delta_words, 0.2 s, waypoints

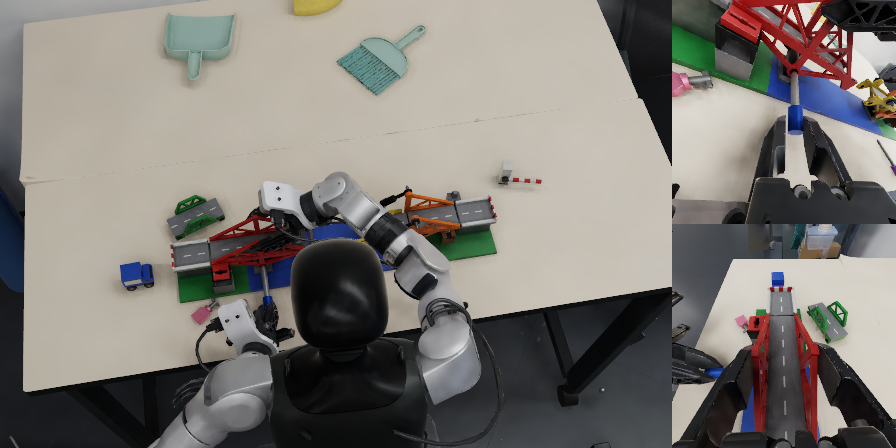R -137 1232 665, -85 51 -14, -16 1 99, 52. L -117 1297 562, 9 42 90, 87 -48 14, 16. Camera 1332, 0 87 49, 100 0 0

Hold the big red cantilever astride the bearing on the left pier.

R right 0 close 14 L left 1 away 2 tipaway 0 close 15
